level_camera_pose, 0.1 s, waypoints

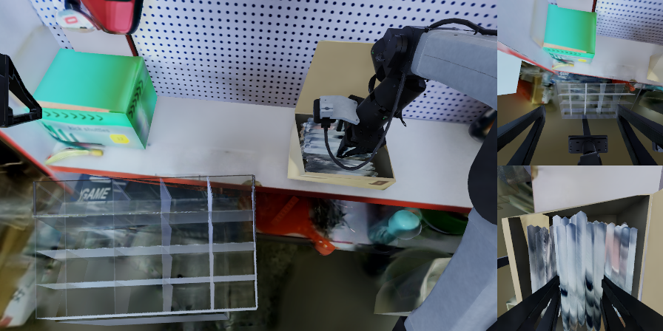R 205 482 347, -26 96 4, 9 -1 100, 49. L -287 239 210, -2 89 45, 100 -1 6, 98. Camera 550, 1 86 52, 100 -2 0
R551621337474596504509499600049 L428560303498589545600499506098

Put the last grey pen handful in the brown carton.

R551621337474596505511498599042
